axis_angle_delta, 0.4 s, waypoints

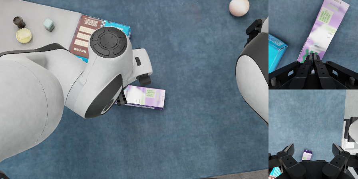R 317 -251 309, -3 -2 -100, -100 -2 3, 85. L 373 42 68, -1 1 -100, -98 -17 1, 2. Camera 149 20 897, 26 -3 -97, -12 -99 0

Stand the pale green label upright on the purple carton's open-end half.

left position: 0.4 -0.3 -0.6; rotation: -0.28 -0.65 -0.70 1.4; gripper: 0.0
